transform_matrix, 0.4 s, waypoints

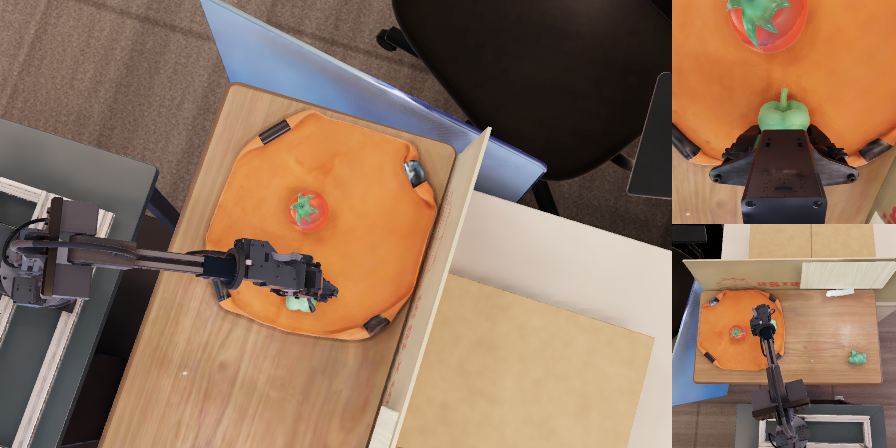R 340 85 22, 2 2 -100, 99 14 2, 42. Camera 440 -31 1293, -7 17 -98, 95 31 -1
matrix: -0.135 0.991 0.019 0.340 0.991 0.135 0.016 0.085 0.013 0.021 -1.000 0.022; gripper: 0.042

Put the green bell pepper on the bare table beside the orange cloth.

matrix: 0.173 0.985 0.025 0.298 0.985 -0.174 0.012 0.042 0.016 0.023 -1.000 0.057; gripper: 0.037
